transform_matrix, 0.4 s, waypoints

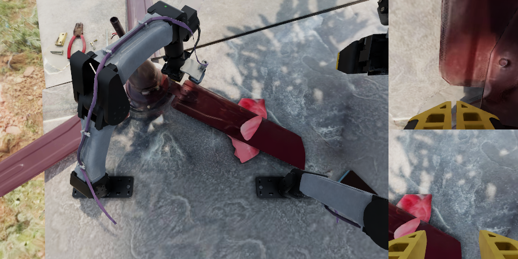R 277 -351 301, 48 1 -88, 3 -100 1, 42. L 388 57 57, -5 -2 -100, -92 38 4, 0. Camera 28 -3 637, 27 1 -96, 0 -100 -1
right matrix: 0.877 0.028 0.479 0.277 0.028 -1.000 0.008 -0.351 0.479 0.006 -0.878 0.301; gripper: 0.042
left matrix: -0.384 -0.922 -0.047 0.388 -0.923 0.385 -0.022 0.057 0.038 0.035 -0.999 0.057; gripper: 0.000

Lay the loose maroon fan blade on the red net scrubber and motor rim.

right matrix: 0.878 0.028 0.478 0.277 0.028 -1.000 0.007 -0.351 0.478 0.007 -0.878 0.301; gripper: 0.041
left matrix: -0.368 -0.928 -0.052 0.395 -0.923 0.371 -0.102 0.044 0.114 0.011 -0.993 0.052
